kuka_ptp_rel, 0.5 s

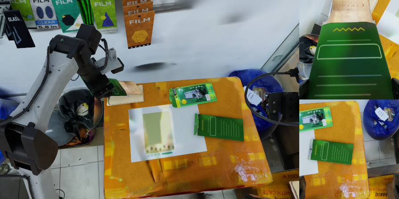R joints -12 76 98 -85 -5 -11, 267 -350 318, 45 0 -89, 1 -100 1, 98. L joints -16 121 119 -80 7 39, 413 167 169, 11 -15 -98, -83 -56 0, 89. Camera 47 5 843, 41 0 -91, -1 -100 0

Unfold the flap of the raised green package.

R: PTP_REL {A1 -0.04, A2 0.00, A3 0.34, A4 -0.24, A5 0.01, A6 -0.22}
R: GRIP(97.9)
L: PTP_REL {A1 0.20, A2 -0.94, A3 -0.02, A4 -0.33, A5 0.08, A6 0.14}
L: GRIP(84.8)
